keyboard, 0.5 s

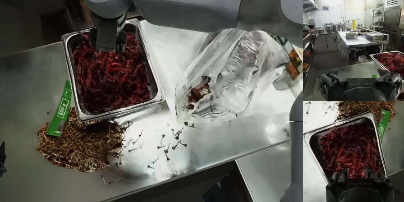R -125 709 478, -16 97 18, -98 -17 4, 44. L -401 680 209, -3 27 96, 100 2 2, 102. Camera 928, 0 91 42, 100 0 0

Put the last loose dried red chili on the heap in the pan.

esc
